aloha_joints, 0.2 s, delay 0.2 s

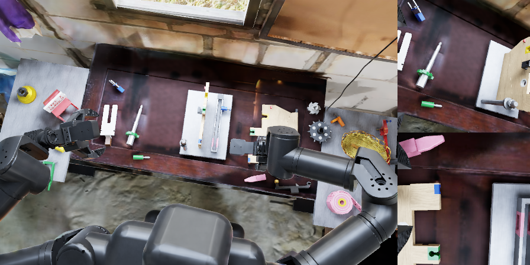R joints 84 -134 -57 -122 -42 58 27, 354 -193 71, 1 3 -100, 100 9 1, 69. L joints 72 67 74 -146 29 43 -53, 316 321 266, 32 -38 -86, -92 -35 -19, 94. Camera 148 -8 1376, 19 3 -98, 16 -99 0
[1.254, 1.163, 1.296, -2.555, 0.514, 0.756, -0.927, 1.00, 1.470, -2.339, -0.998, -2.128, -0.731, 1.008, 0.474, 0.73]

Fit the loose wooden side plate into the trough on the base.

[1.254, 1.163, 1.296, -2.555, 0.514, 0.756, -0.927, 1.00, 1.489, -2.385, -0.992, -2.097, -0.725, 1.018, 0.478, 0.72]
